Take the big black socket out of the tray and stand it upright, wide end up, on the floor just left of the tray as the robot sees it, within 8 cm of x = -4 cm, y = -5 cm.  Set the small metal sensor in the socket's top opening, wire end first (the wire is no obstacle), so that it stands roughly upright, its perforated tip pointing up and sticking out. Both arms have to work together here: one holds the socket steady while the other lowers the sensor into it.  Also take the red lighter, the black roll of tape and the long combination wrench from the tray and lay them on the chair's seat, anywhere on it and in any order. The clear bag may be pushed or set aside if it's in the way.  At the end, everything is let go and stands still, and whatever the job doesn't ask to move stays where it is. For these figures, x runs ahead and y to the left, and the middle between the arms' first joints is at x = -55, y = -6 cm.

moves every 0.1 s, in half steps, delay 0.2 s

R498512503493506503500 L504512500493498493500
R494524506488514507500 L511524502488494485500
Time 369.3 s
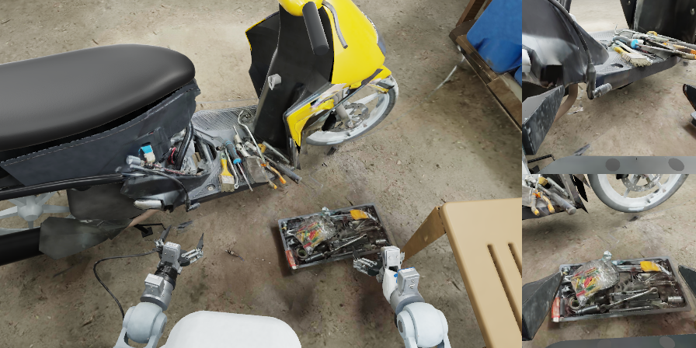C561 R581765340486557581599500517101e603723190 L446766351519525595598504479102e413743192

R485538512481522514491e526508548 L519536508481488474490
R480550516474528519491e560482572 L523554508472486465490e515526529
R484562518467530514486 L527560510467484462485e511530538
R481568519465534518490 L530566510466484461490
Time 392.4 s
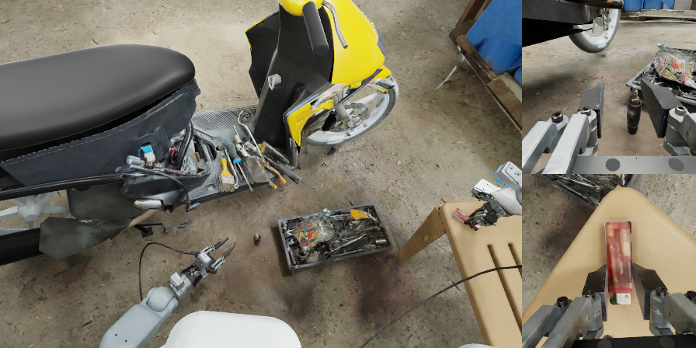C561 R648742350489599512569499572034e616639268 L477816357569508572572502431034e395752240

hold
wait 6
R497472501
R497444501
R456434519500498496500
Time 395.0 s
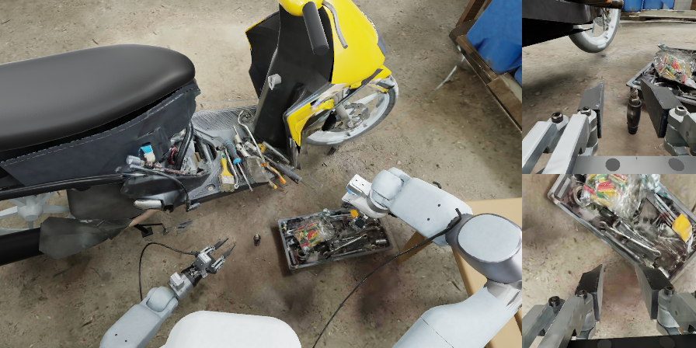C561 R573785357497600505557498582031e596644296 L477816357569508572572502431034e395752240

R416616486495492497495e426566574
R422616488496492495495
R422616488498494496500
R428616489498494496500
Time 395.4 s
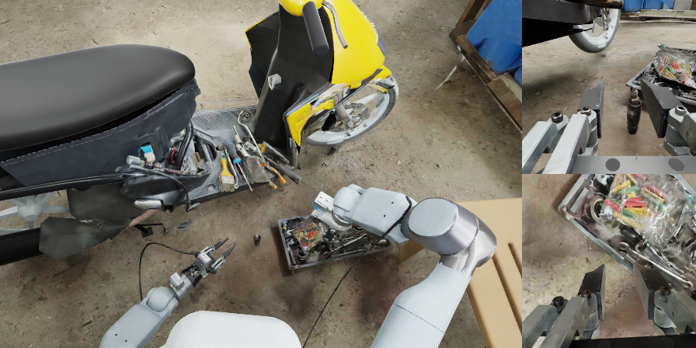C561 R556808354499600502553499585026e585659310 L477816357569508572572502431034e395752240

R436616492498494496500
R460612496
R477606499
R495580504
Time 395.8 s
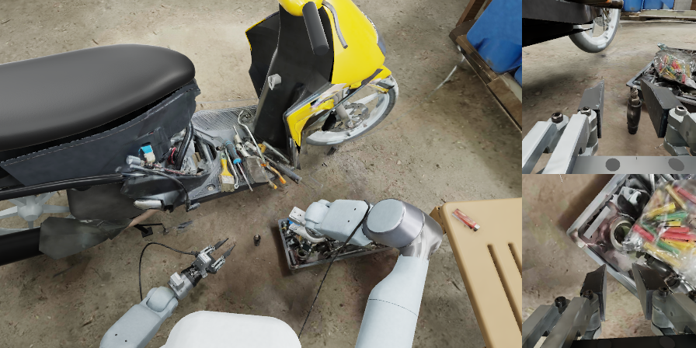C561 R542834352500600501550499587025e573679317 L477816357569508572572502431034e395752240

R498556503
R501526506
R499508502
hold
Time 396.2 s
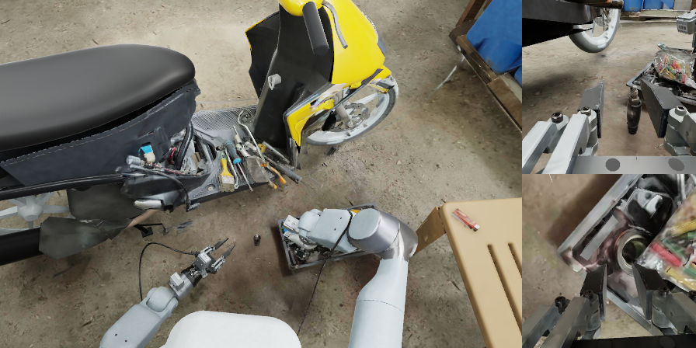C561 R542844352501600501550499586025e569689318 L477816357569508572572502431034e395752240

hold
hold
hold
hold
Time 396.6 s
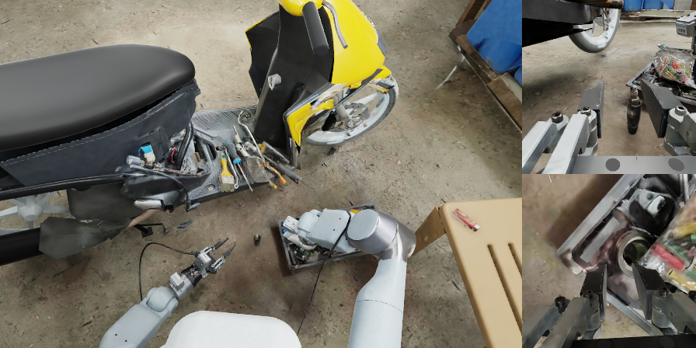C561 R542844352501600501550499587025e569690318 L477816357569508572572502431034e395752240

R502506501
R501512503
R500512500
R499514497
R501516498
R500514496
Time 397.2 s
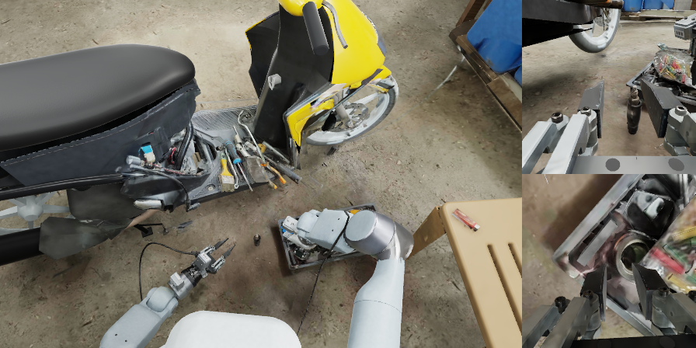C561 R542846353501600501550498587025e568692318 L477816357569508572572502431034e395752240

R502514497
R501514498
R500514496
R499514497
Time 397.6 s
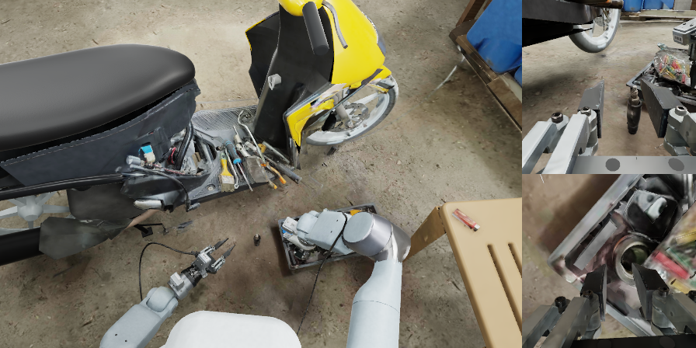C561 R542849353501600501550498587025e567694318 L477816357569508572572502431034e395752240

R501516498
R502514497e506518494
R502514497e507518493
R499514497
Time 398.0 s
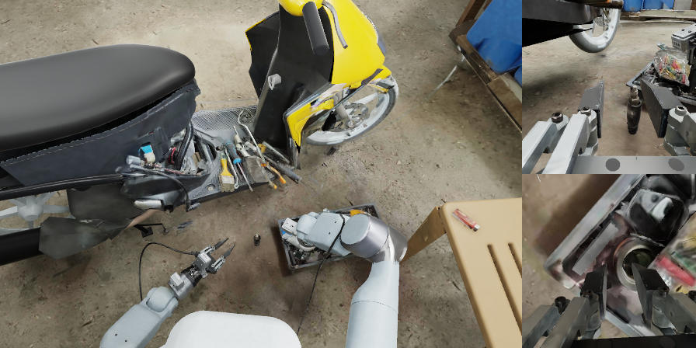C561 R542851353501600501549498587025e567696317 L477816357569508572572502431034e395752240

R501512498
R501506498498500499476
R498502499500500500476
R498502499500500500486
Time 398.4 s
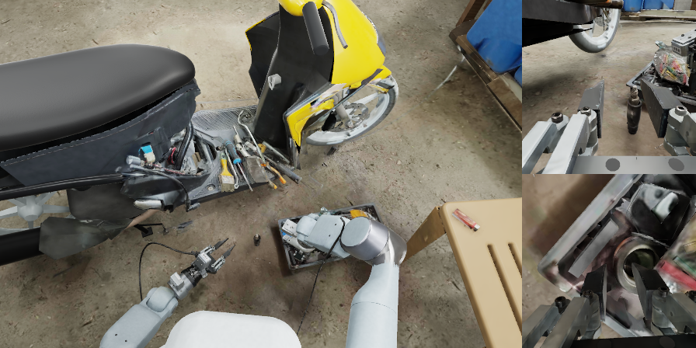C561 R542853353501600501550499587015e567698317 L477816357569508572572502431034e395752240

R501500503500500500492
R502500504500500500492
R501500503500500500492
R502502501
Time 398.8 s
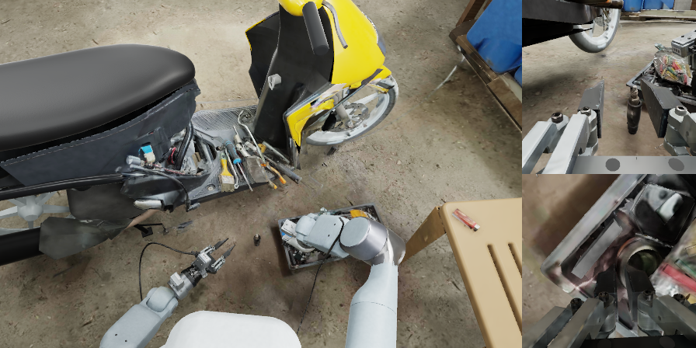C561 R542853352501600500550499587009e567698317 L477816357569508572572502431034e395752240

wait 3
R498482496
R494464491
R489452481
R484454470
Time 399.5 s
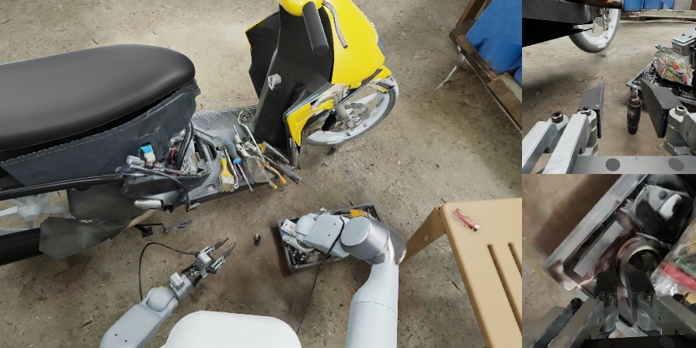C561 R541850352502600501549499587009e568695317 L477816357569508572572502431034e395752240

R477448459
R474442455
R485406471
R500374488
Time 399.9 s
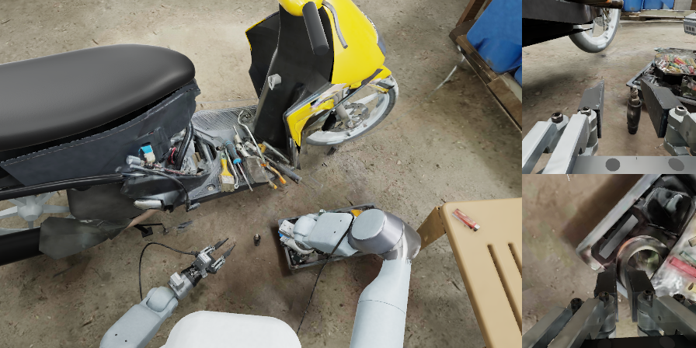C561 R538839346502600501550498587009e573683317 L477816357569508572572502431034e395752240

R532366502
R552374493
R578386486
R586390484500502500492e541386448
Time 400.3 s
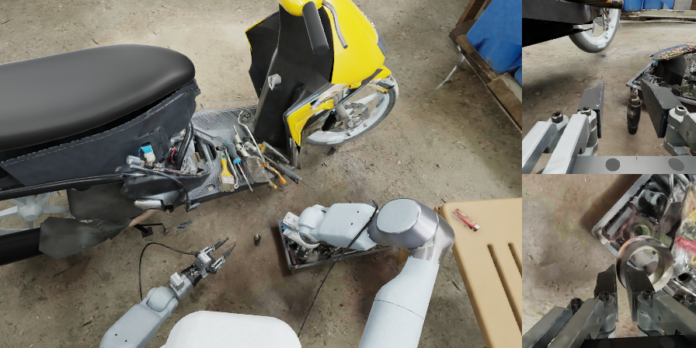C561 R544814345501600501550499587009e581664312 L477816357569508572572502431034e395752240

R589392484e531386441
R592392483500504500492
R592394486
R590394487e520410425
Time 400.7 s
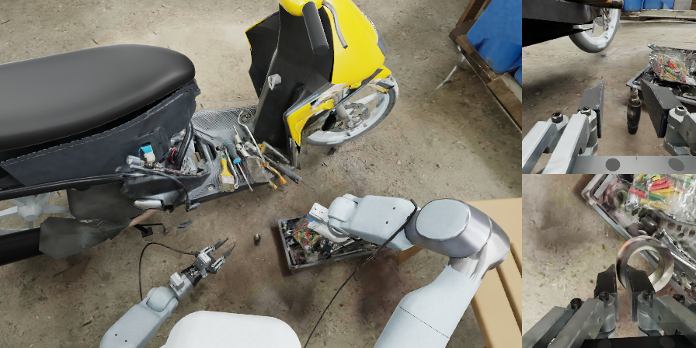C561 R564789342501600501551499586009e590640299 L477816357569508572572502431034e395752240

R589392488e507412426
R593392489501504498492
R592394491
R589394491
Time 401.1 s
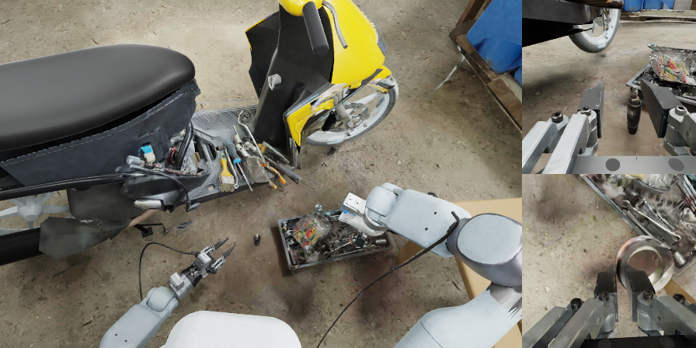C561 R580770340501600500551499586009e594626285 L477816357569508572572502431034e395752240

R591392492
R593392493502504501492
R595394493
R597396494503506499492
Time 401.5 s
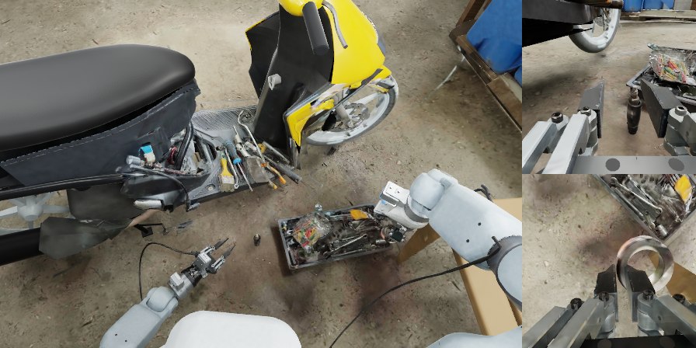C561 R601746337501600500552500585009e598616268 L477816357569508572572502431034e395752240

R609416487501506498492e547512431
R621436478e565534433
R620472473502506504492
R628494468503504502492
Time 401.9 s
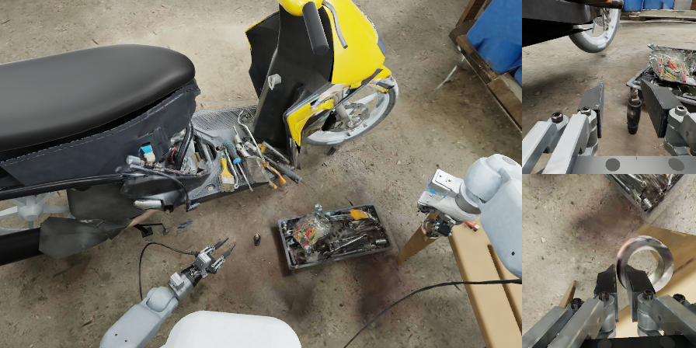C561 R624730333502600500554499584009e604618256 L477816357569508572572502431034e395752240

R611530465e564564463
R588550471e568576465
R537554491
R510546499
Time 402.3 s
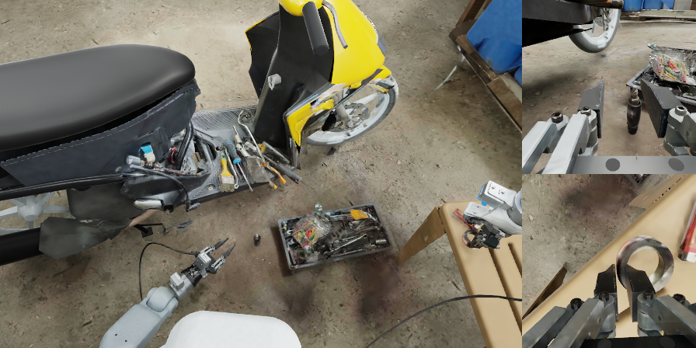C561 R643736327502600500555499584009e613625250 L477816357569508572572502431034e395752240

R497526501500500500516e518526495
R497510498499502502516e514520490
R491502503501500503513
R496500502
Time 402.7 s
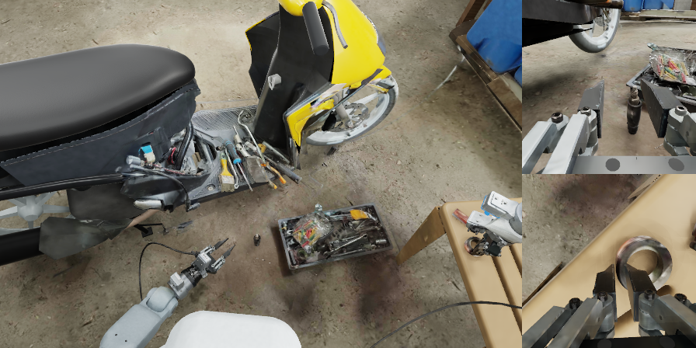C561 R645741327502600500555499583022e618632249 L477816357569508572572502431034e395752240

R496502500
hold
hold
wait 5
R500474500
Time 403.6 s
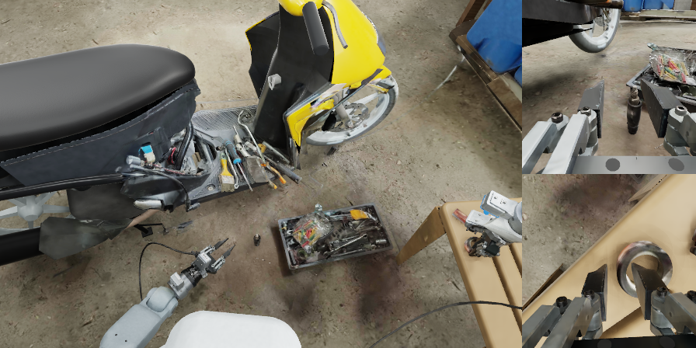C561 R645741327501600500555499583024e618632248 L477816357569508572572502431034e395752240

R499446502
R472436539503492499500e491486511
R443446570503482499500e481484540
R416468593500474500500
R411486600498472499500
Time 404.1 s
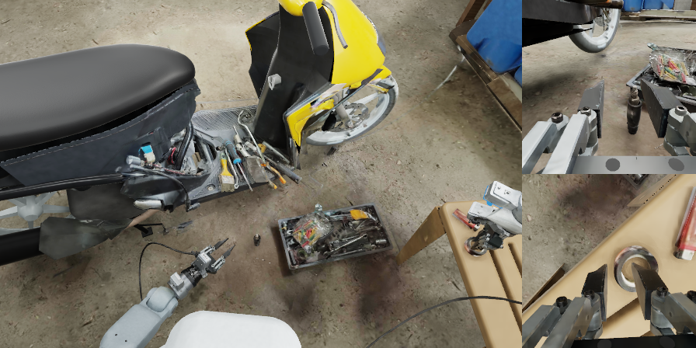C561 R638731333501600501550499587024e615630253 L477816357569508572572502431034e395752240

R410514599500470500500
R412530595500468500500
R423568579498466499500
R436594566500464500500
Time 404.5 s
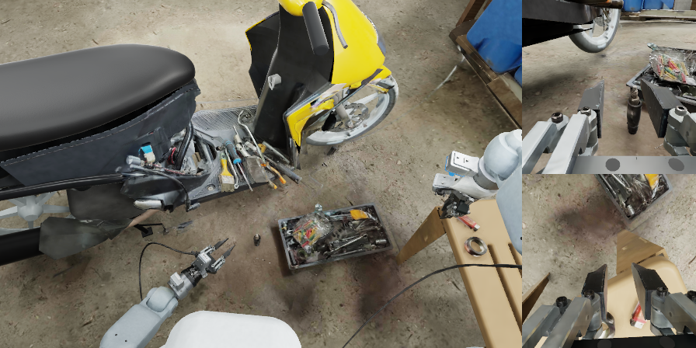C561 R620732354500600501530499595024e609629269 L477816357569508572572502431034e395752240

R457622537498468499500
R471632522498472499500
R476638511497472501500
R480638509497472501500e504578545
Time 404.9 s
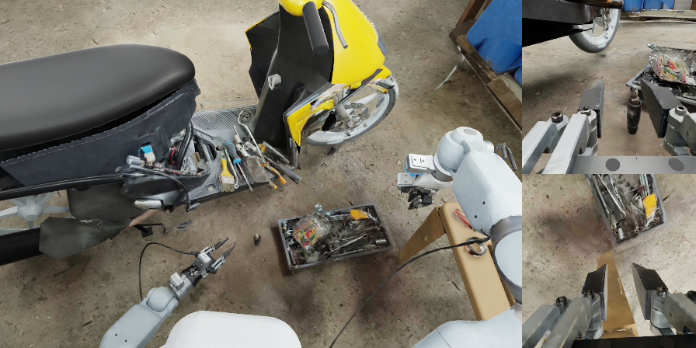C561 R610758364501600501504499600024e604640286 L477816357569508572572502431034e395752240

R480636509500472500500e503584543
R476636511501474503500
R480636509497474501500
R480636513498472499500
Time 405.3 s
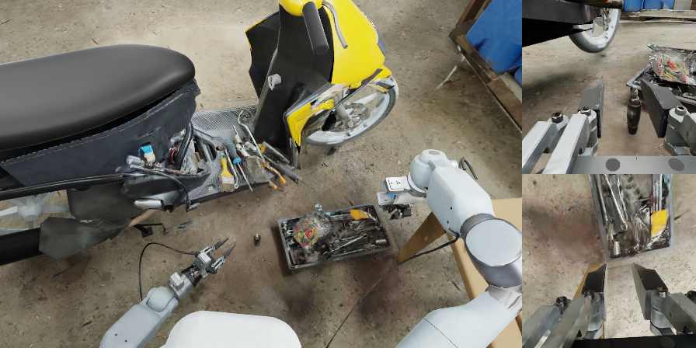C561 R606786367500600501483499599024e602656296 L477816357569508572572502431034e395752240

R482636512500472500500e476604541
R483638511500474500500e474614533
R485632509500480500500
R485626509498482499500
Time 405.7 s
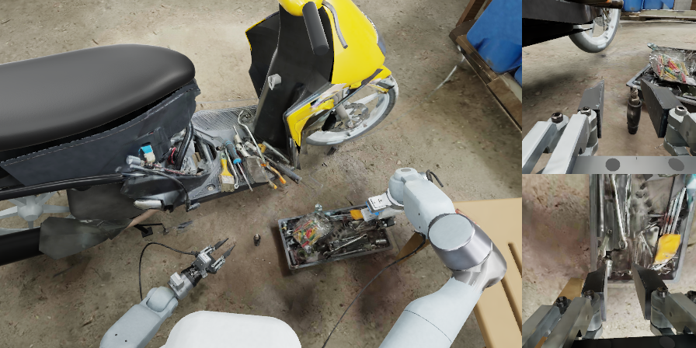C561 R602814369499600501464499593024e596676305 L477816357569508572572502431034e395752240

R495614508499488497500
R503606507501494498500
R507578504e473590494
R507554504e479570491
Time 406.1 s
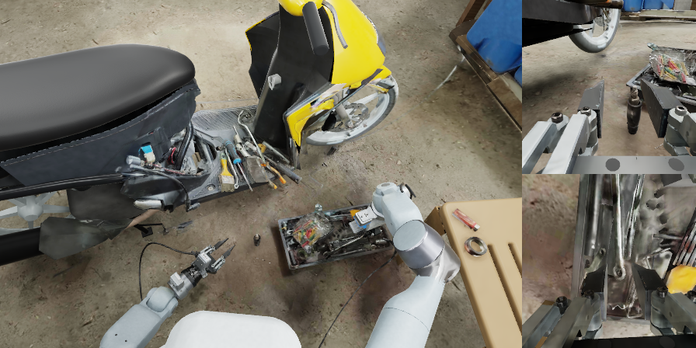C561 R599835370499600500457499590024e589693308 L477816357569508572572502431034e395752240

R502522508
R501506506
R501498506
hold
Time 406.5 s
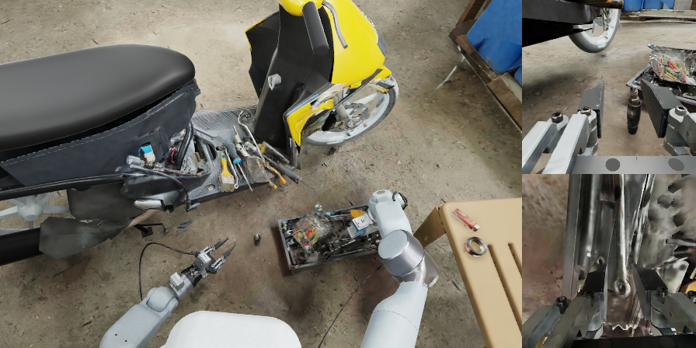C561 R600841371500600501457499590024e585704307 L477816357569508572572502431034e395752240

R496500500
R496500500
hold
hold
